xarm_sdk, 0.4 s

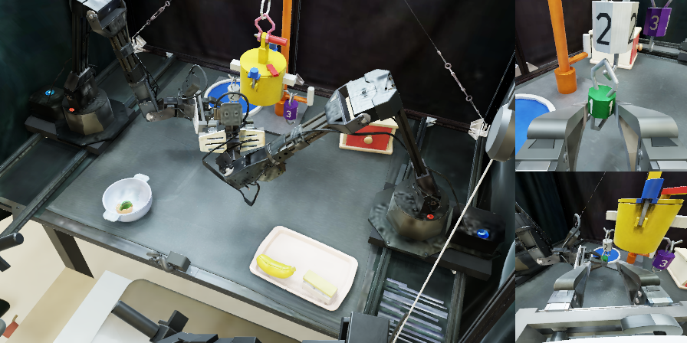R 10 18 192, 87 48 -8, 48 -88 -1, 50. L 127 72 97, 54 -83 -16, -83 -55 1, 24. Camera -772 -386 948, 62 26 -74, 39 -92 0
right.set_servo_cartesian([10.0, 18.2, 191.7, -174.9, -85.3, 23.8])
right.set_gripper_position(676)
left.set_servo_cartesian([126.9, 72.1, 96.5, 175.4, -80.8, -52.1])
left.set_gripper_position(329)

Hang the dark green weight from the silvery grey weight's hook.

right.set_servo_cartesian([10.0, 18.2, 191.6, -175.2, -85.3, 24.1])
right.set_gripper_position(686)
left.set_servo_cartesian([124.4, 55.5, 98.1, 172.9, -82.4, -49.8])
left.set_gripper_position(0)
